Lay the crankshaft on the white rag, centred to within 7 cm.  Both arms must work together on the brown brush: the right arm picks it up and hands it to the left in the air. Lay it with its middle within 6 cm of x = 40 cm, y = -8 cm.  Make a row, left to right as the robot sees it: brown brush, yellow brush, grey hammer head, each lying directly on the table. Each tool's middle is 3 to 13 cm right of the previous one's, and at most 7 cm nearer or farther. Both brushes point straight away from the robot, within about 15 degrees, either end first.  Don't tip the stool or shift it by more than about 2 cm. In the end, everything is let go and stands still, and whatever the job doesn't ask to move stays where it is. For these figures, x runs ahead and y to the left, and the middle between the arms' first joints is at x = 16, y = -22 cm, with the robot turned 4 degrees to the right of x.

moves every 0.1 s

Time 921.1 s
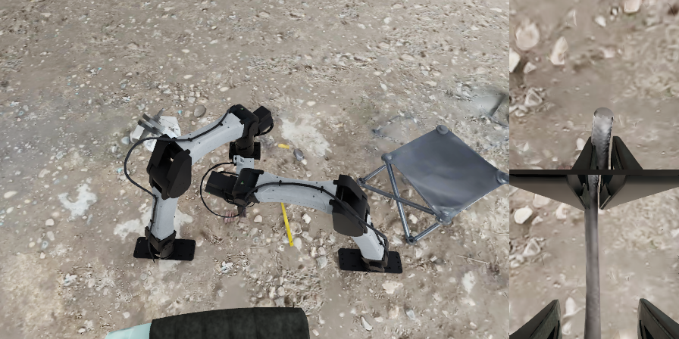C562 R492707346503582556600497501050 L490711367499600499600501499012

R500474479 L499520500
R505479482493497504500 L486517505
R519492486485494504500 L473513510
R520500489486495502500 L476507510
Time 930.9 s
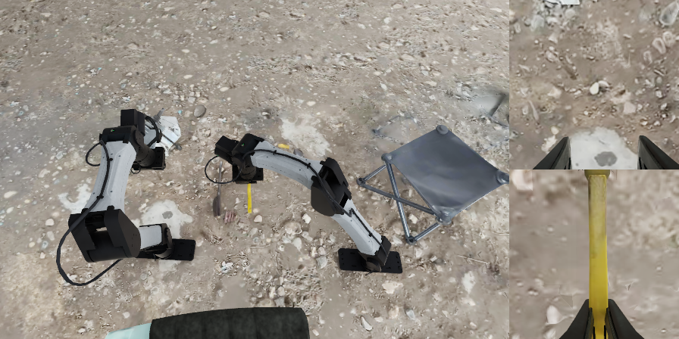C562 R493721356502599511600498504010 L417697359500597524600500500044

R489515513501503502491
R490512512502502502491
R491508512502501502491
R491505511502501502491
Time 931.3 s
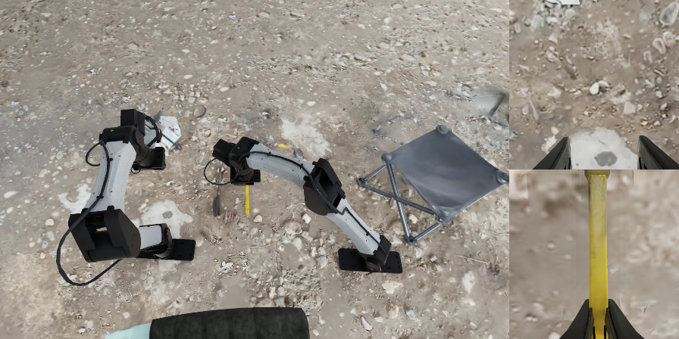C562 R491728358503599511600496502010 L417697359500597524600500500044

R492502510502501503491
R494502509502501503491
R496502509502501502491
R498505507
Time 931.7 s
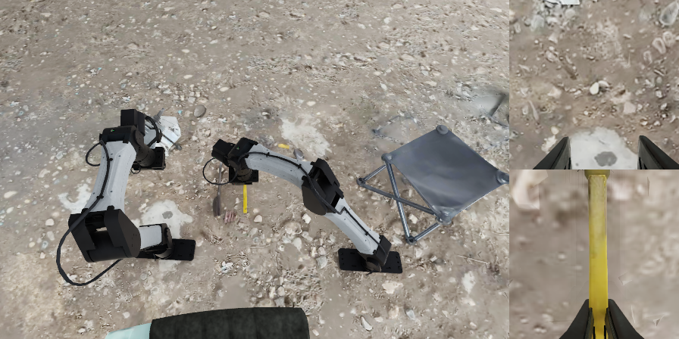C562 R489729359501599512600499502010 L417697359500597524600500500044

R499507506
R500507505
R501504505
R502503504
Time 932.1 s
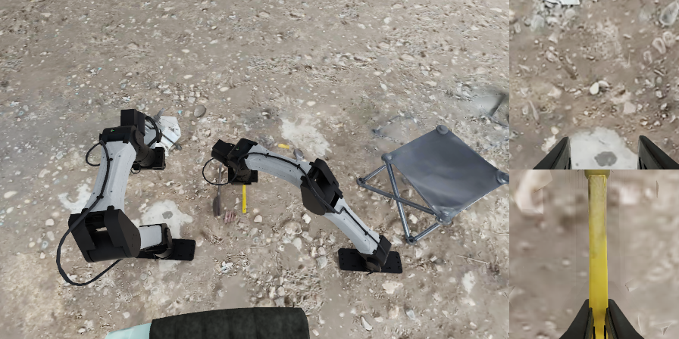C562 R489731359501599512600499502010 L417697359500597524600500500044

R503503504
R502503504
R503503504
R502503503
R501501502
hold
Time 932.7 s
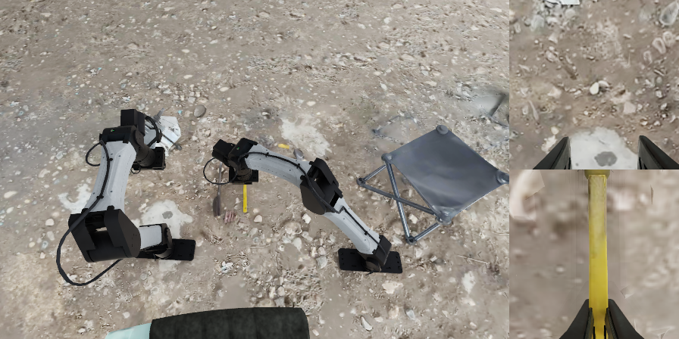C562 R489731360501599512600498501010 L417697359500597524600500500044

hold
hold
R499500500500500500532
R499500500500500500532
R499499500500500501521
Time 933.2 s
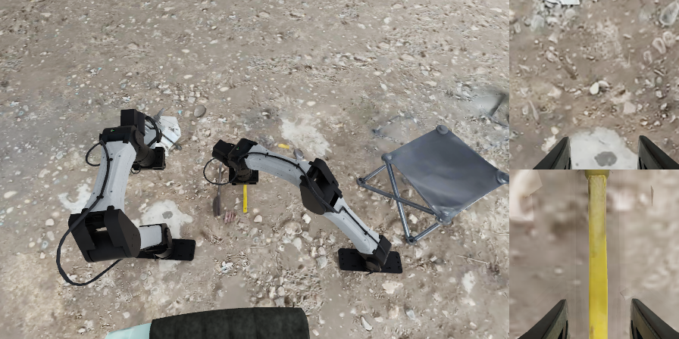C562 R490732360502599512600498501040 L417697359500597524600500500044

R499498500
R499498500
R501498499
R501475499498496500500
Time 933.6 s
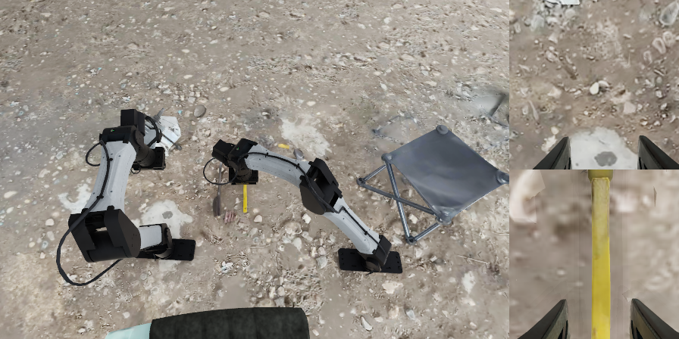C562 R490732360502599512600497501040 L417697359500597524600500500044

R501453499497492500500
R507443511497487503500
R516450521497484505500
R530472523495484503500
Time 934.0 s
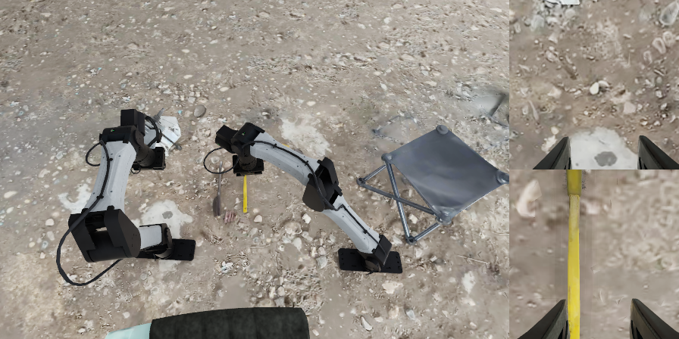C562 R496718364504600508599495509040 L417697359500597524600500500044

R532481524496485504500
R533481519497484504500
R531477516498484505520
R530476516498484505520
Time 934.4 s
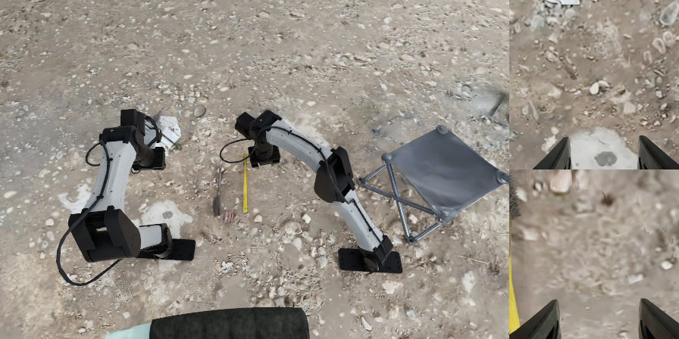C562 R509718372505600503598495519055 L417697359500597524600500500044

R531478517498485505509
R532481518498485505500
R532482518499485504500
R531481517499485505500
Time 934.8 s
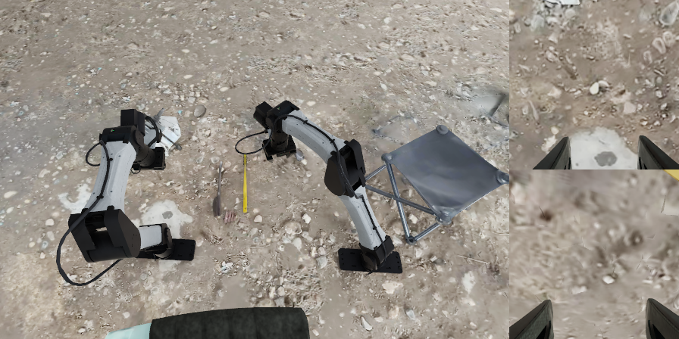C562 R523718379506600499596495528060 L417697359500597524600500500044

R531482518499486505500
R530483517500487505500
R527484515500488505500
R518484510500489505500
